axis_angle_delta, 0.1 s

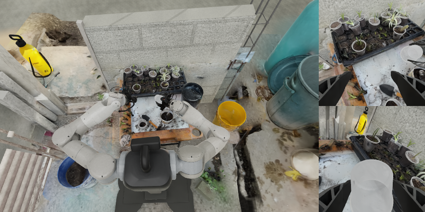R 556 -93 177, 66 58 -48, 75 -54 38, 63. L 511 107 313, 60 -29 -75, -42 -91 1, 69. Camera -151 -49 1328, 49 -3 -87, -8 -100 -1

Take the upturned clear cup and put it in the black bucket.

right position: 0.0 0.0 0.0; rotation: -0.21 -0.39 0.90 0.1; gripper: 6.2
left position: 0.1 0.3 0.7; rotation: -0.26 -0.97 0.02 0.4; gripper: 7.0
